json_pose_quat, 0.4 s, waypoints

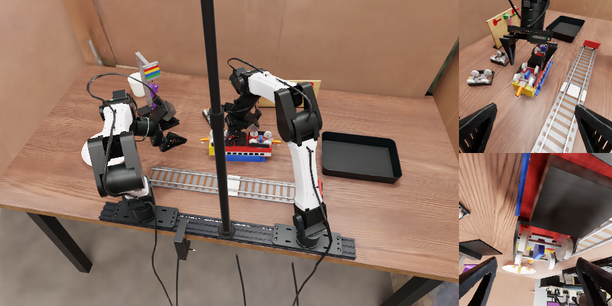R 324 55 107, -12 46 -88, -91 -40 -8, 84. L 217 184 193, 46 -76 -46, -86 -51 0, 85. Camera -472 -96 919, 65 11 -75, 17 -99 0
{"right": {"position": [0.324, 0.055, 0.107], "rotation": [0.166, -0.818, 0.520, 0.181], "gripper": 0.084}, "left": {"position": [0.217, 0.184, 0.193], "rotation": [0.256, 0.742, -0.423, 0.453], "gripper": 0.085}}

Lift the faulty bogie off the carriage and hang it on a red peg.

{"right": {"position": [0.320, 0.051, 0.112], "rotation": [0.159, -0.753, 0.604, 0.204]}, "left": {"position": [0.217, 0.184, 0.194], "rotation": [0.255, 0.741, -0.423, 0.455], "gripper": 0.084}}
